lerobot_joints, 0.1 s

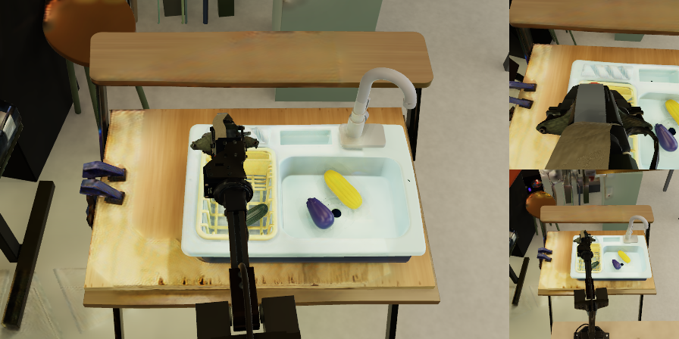R joints 6 0 6 2 39 -1, 415 43 149, 66 7 -75, 10 -100 -1, 33. Camera -174 8 939, 56 -2 -83, 1 -100 2
{"j1.pos": 6.4, "j2.pos": -0.5, "j3.pos": 6.4, "j4.pos": 1.7, "j5.pos": 38.9, "j6.pos": -1.4, "grip.pos": 64}

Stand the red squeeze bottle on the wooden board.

{"j1.pos": 6.6, "j2.pos": -1.2, "j3.pos": 6.1, "j4.pos": 2.1, "j5.pos": 39.6, "j6.pos": -2.5, "grip.pos": 0}
